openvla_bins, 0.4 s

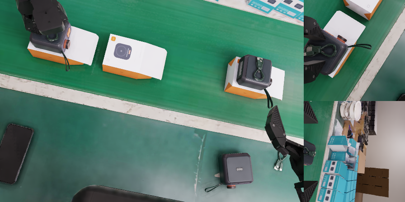R 332 -1 661, -9 -89 45, 99 -4 13, 108. L -270 -196 740, -14 20 97, -93 31 -20, 45. Camera 845, 15 -21 -97

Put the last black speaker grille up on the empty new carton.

128 128 128 128 128 128 255 128 127 123 128 128 128 107
